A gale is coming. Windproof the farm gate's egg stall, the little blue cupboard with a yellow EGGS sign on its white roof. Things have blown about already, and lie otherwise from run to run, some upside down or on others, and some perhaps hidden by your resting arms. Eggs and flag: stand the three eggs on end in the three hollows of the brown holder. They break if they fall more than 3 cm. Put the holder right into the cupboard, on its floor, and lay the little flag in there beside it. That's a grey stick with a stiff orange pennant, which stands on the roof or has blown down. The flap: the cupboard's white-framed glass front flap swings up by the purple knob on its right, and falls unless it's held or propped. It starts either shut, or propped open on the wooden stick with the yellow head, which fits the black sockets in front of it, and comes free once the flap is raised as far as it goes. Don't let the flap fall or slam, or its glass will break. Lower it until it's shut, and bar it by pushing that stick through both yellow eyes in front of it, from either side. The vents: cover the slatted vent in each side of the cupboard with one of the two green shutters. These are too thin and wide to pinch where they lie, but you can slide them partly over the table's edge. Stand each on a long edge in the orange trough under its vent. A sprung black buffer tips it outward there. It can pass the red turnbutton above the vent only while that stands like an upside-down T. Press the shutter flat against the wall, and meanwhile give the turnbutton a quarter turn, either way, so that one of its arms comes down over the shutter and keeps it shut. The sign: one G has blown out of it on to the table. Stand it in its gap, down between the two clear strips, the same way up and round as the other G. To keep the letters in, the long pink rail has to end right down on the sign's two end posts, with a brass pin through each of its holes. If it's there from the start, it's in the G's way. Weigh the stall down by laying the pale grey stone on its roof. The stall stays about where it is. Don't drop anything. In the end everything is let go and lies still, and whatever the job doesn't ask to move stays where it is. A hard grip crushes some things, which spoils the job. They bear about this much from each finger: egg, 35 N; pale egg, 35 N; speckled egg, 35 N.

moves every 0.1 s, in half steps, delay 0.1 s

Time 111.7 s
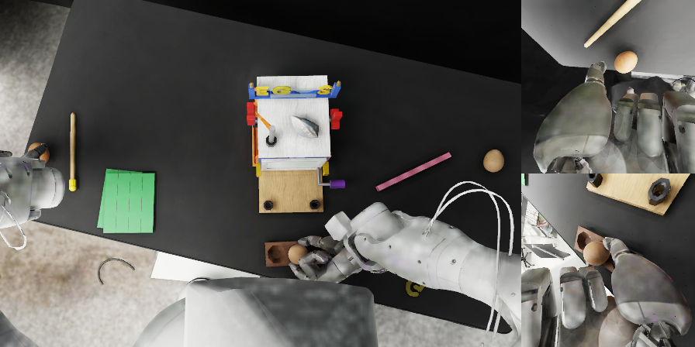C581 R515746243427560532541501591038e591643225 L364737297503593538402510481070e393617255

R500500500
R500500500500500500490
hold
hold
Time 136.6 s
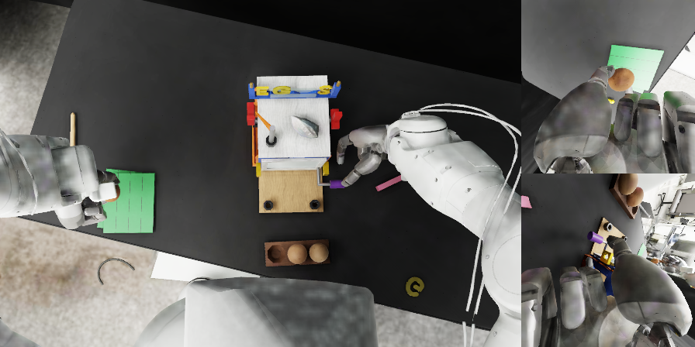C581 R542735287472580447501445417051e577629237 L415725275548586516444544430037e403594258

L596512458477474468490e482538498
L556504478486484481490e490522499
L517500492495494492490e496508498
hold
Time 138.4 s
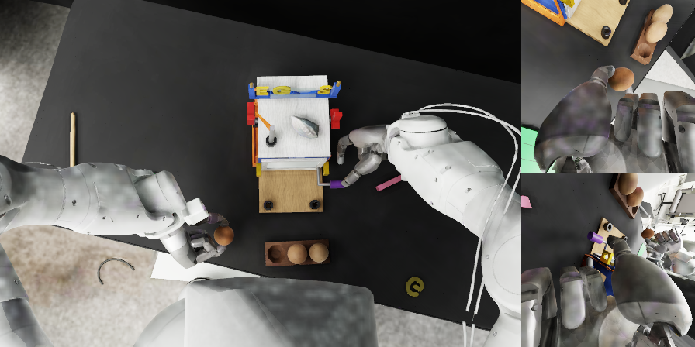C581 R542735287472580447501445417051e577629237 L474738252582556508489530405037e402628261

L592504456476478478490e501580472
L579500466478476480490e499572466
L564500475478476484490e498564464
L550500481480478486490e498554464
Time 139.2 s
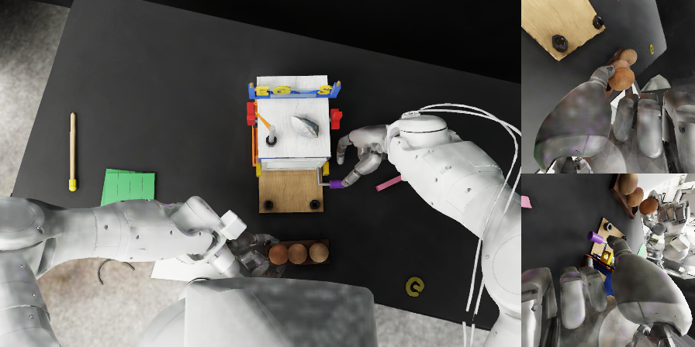C581 R542735287472580447501445417051e577629237 L504738242590537522524501403037e402654249

hold
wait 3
L500502500
L500504500
L500506500
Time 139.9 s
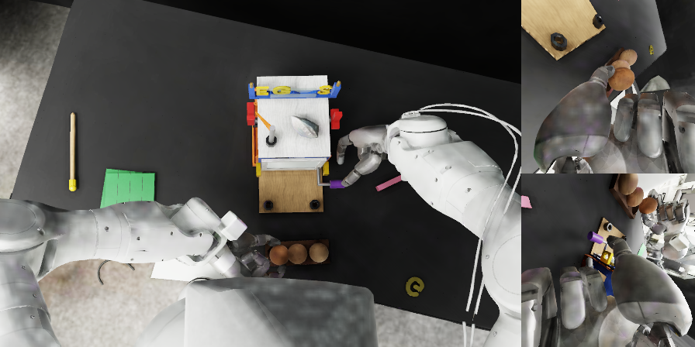C581 R542735287472580447501445417051e577629237 L504738242590537523524501403037e402655248

L500506500
L500506498
L500506498
L500508498
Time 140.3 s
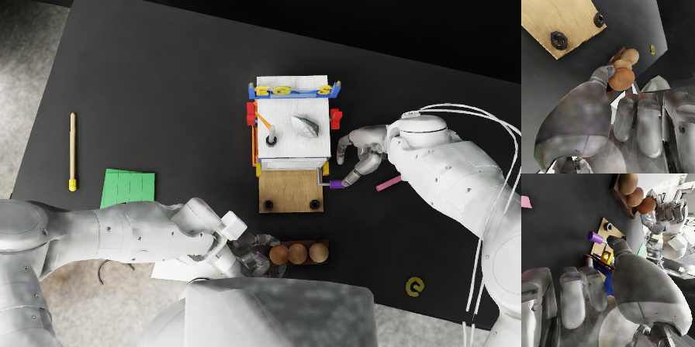C581 R542735287472580447501445417051e577629237 L504739242590537523524501403037e403656248

L500508500
L500506500
L500506498
L500506498
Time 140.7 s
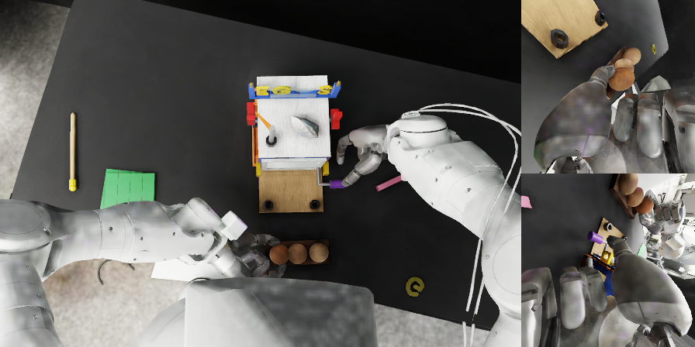C581 R542735287472580447501445417051e577629237 L504740242590537523524501403037e404656248

L500506498
L500506498
L500506500
L500506500
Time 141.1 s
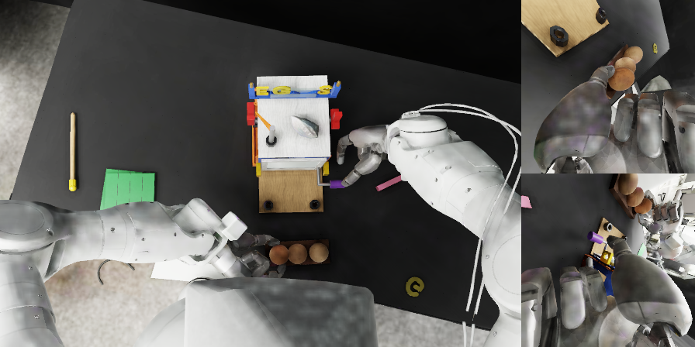C581 R542735287472580447501445417051e577629237 L504742242590537523524501403037e404657248

L500506498
L500508498498502498490
L500508498e501510492
L500506498e497508490
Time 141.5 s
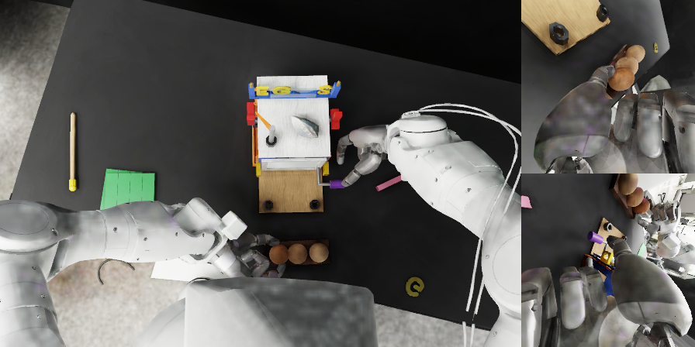C581 R542735287472580447501445417051e577629237 L504743242591536522524500403037e405658247

L498504498
L500504500
L500504500
L500504498
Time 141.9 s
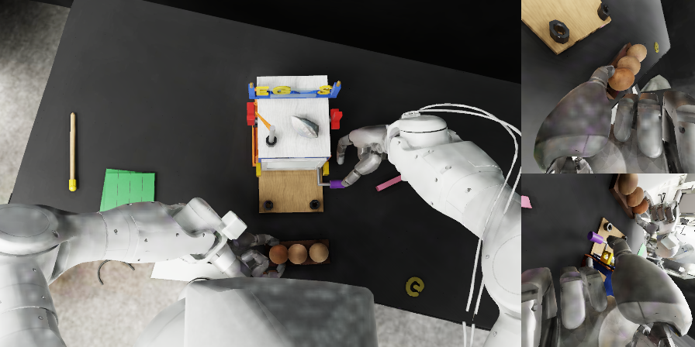C581 R542735287472580447501445417051e577629237 L504744242591536522524500403037e405659246

L500506498
L500500500
L500500500
hold
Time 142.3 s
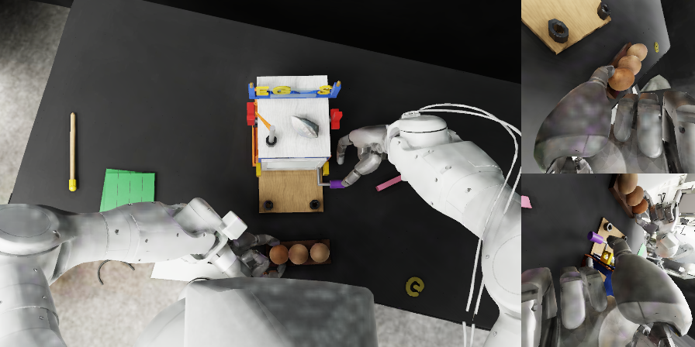C581 R542735287472580447501445417051e577629237 L504745242591536522524500403037e405659246

hold
L500500498500500500520
L500500500500500500520
L500502500500500500511
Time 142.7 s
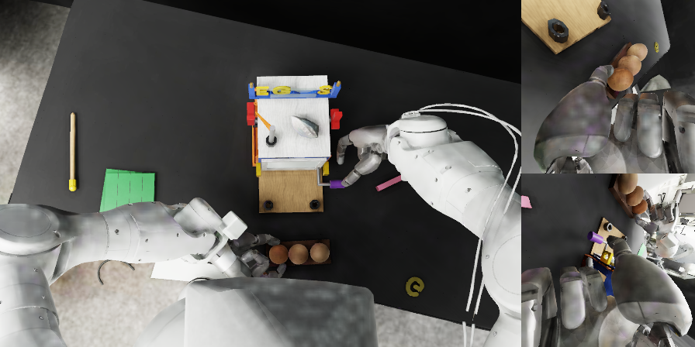C581 R542735287472580447501445417051e577629237 L504745242591536522524500403045e405660246

hold
hold
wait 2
L490480499
L479460496
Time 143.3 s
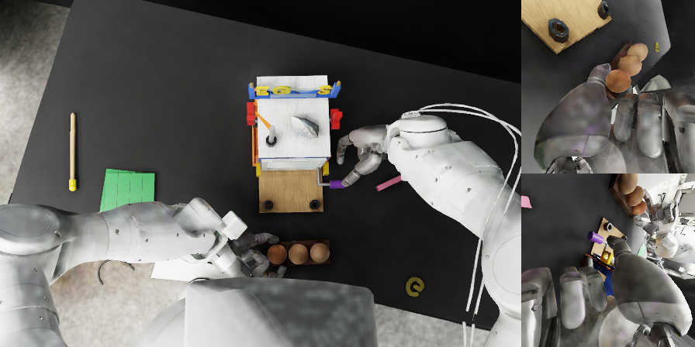C581 R542735287472580447501445417051e577629237 L504744242591536522523499403051e405659246

L474456499
L474454497
L474452497
L474452499
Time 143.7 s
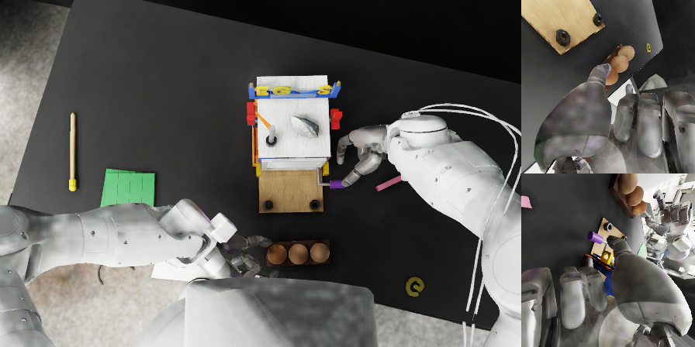C581 R542735287472580447501445417051e577629237 L499734240591536521523499403051e397653246

L484474502
L496496502
hold
hold
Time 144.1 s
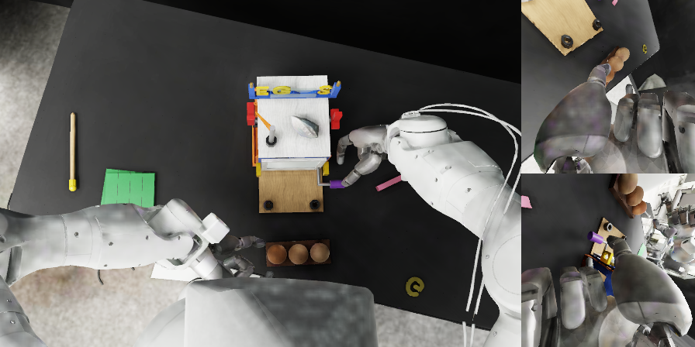C581 R542735287472580447501445417051e577629237 L496729240591536522524500403051e393648245

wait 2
Le500500500
L498500502504502500500e500498500
L497500506510504499500e498496502
L497500510516508500500e498494502
L497500514522510500500e500494504
L498498518526512497500e498492504
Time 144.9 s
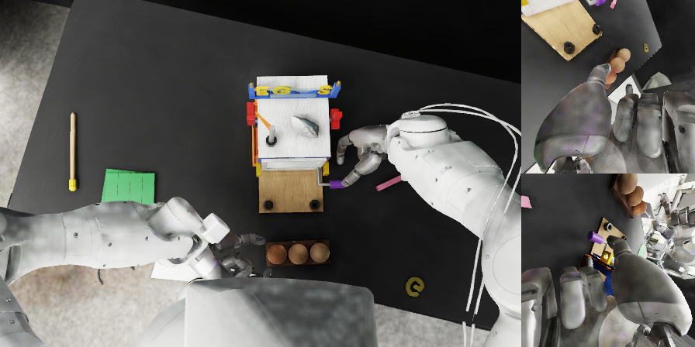C581 R542735287472580447501445417051e577629237 L496729242592534521519509402051e393648245

L496498521530514499500e498492504
L496496524534516499500e499490506
L499494528536518496500e499488508
L499492530540518496500e499488508
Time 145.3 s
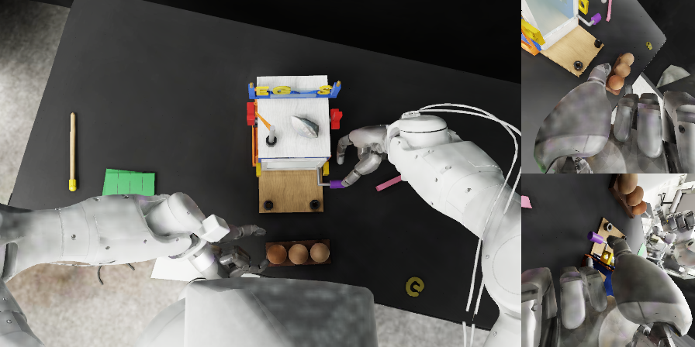C581 R542735287472580447501445417051e577629237 L495729246594529518510528405051e393646246

L499488530542520496500e497486506
L499486532544522496500e497486506
L499484534548524495500e499484506
L501480534550526495500e499484508
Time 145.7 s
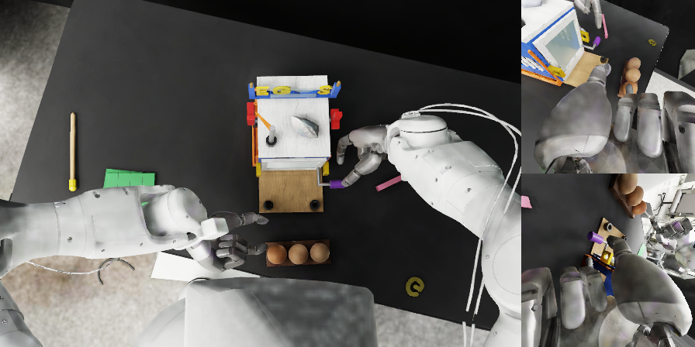C581 R542735287472580447501445417051e577629237 L495726253597520510496560420051e393643248

L503476534550528495500e499484508
L505474534550528493500e499484506
L505472532552530493500e499482506
L505470528552532493500e497482506
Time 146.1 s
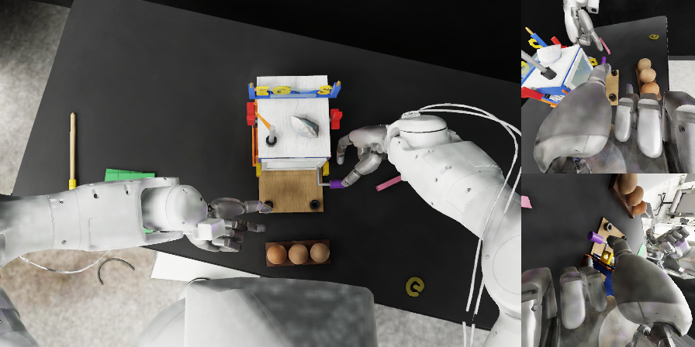C581 R542735287472580447501445417051e577629237 L496722259599515498486583447051e392640249

L507468525552532493500e497482506
L506468521552534495500e496482504
L506466519550534495500e496482504
L504466516548534493500e496480504
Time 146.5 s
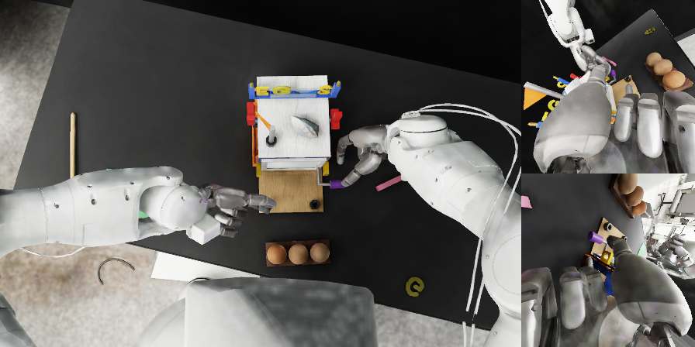C581 R542735287472580447501445417051e577629237 L497715265596516476482598493051e392636251

L503470512548536495500e496482504
L503472510548536497500e496482502
L501472506546534497500e496482502
L498476504542534498500e496482502
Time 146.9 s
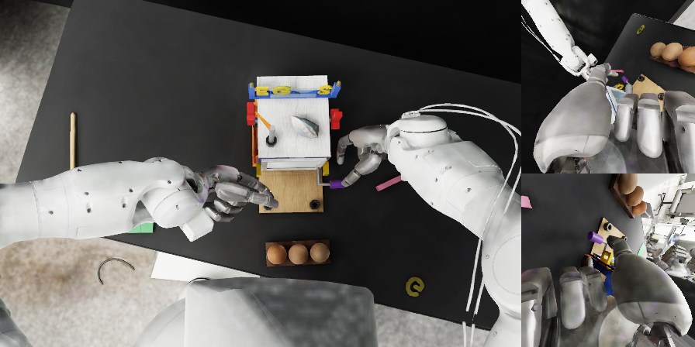C581 R542735287472580447501445417051e577629237 L498708268587525458489594533051e391632251

L496480504540534500500e498484502
L496482502540534502500e498484502
L494484503536532502500e498486500
L492486503534530503500e496488500
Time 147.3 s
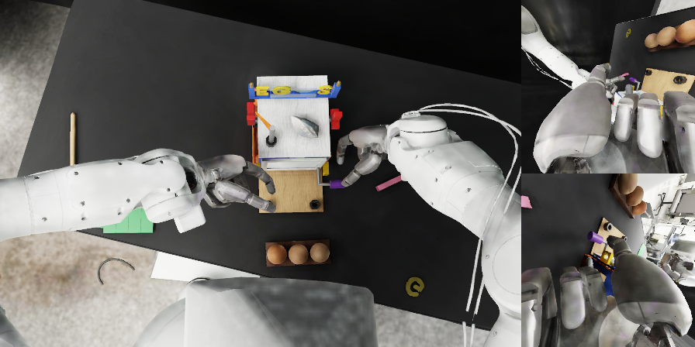C581 R542735287472580447501445417051e577629237 L497704269575540447501579561051e391628252

L492488503532528503500e498488500
L492492503528526503500e498488500
L492494503526524503500e498490500
L492494503524520504500e498490500
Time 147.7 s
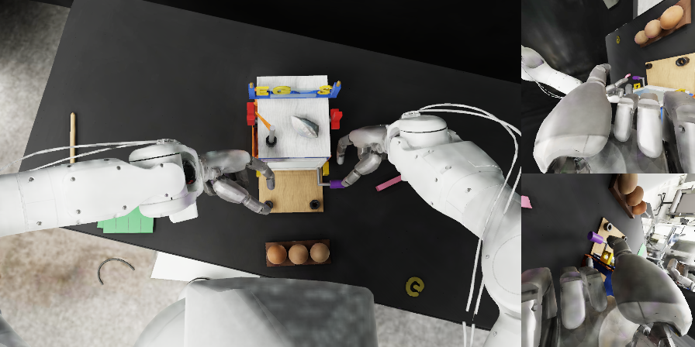C581 R542735287472580447501445417051e577629237 L496702269563554444514563577051e390626252

L492496503521516504500e498492500
L492498503517514504500e498494500
L494498503513512505500e498494500
L496498502510510503500e500496500
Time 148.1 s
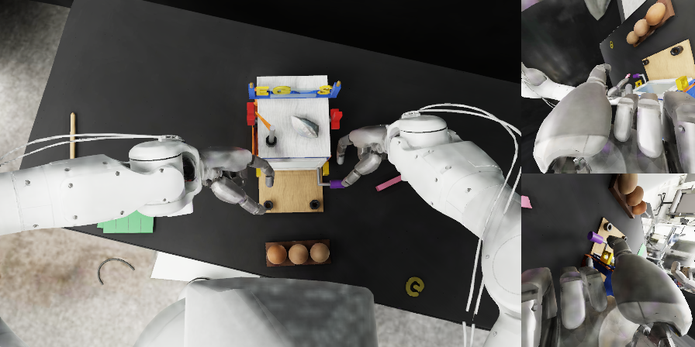C581 R542735287472580447501445417051e577629237 L495701270554564445522552583051e390624252

L496500500506506501500e498498500
Le498498498
hold
hold
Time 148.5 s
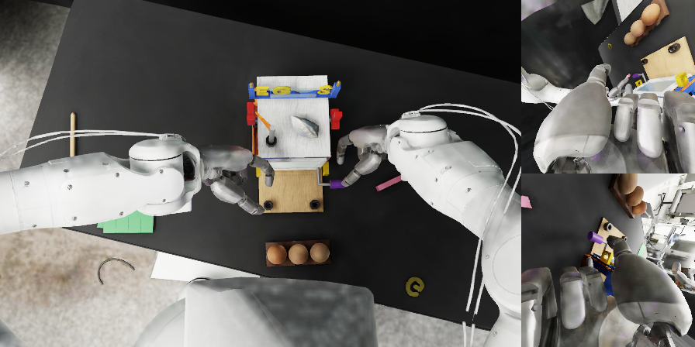C581 R542735287472580447501445417051e577629237 L494701270552566446524549584051e390624252

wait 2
L503496508504504498500e502500502
L510488523516512494500e507498507
L520476542527522491500e516494514
L526466556535532488500e522490522
L527460564543542490500e529488525
